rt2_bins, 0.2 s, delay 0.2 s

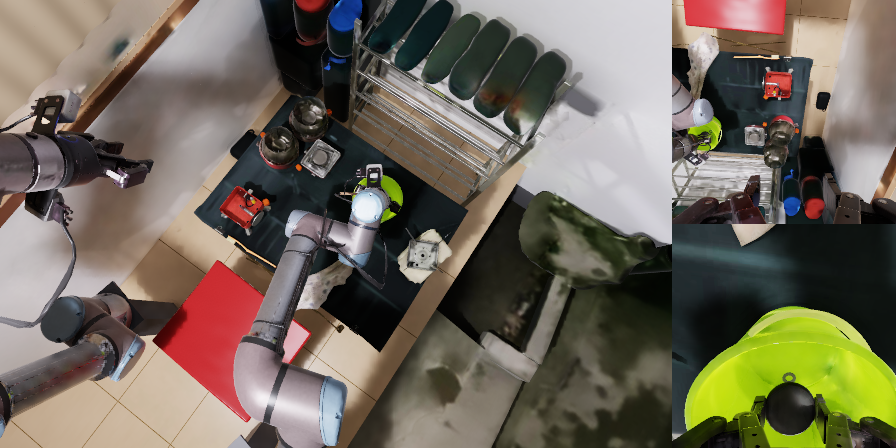R 856 -8 72, 39 12 -91, -30 95 0, 46. L 439 270 612, 45 12 -88, -26 97 0, 60. Camera 508 -178 1299, 15 16 -98, 72 -69 0

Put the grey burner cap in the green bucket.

0 129 128 126 128 128 128 237 128 128 128 128 128 128 79
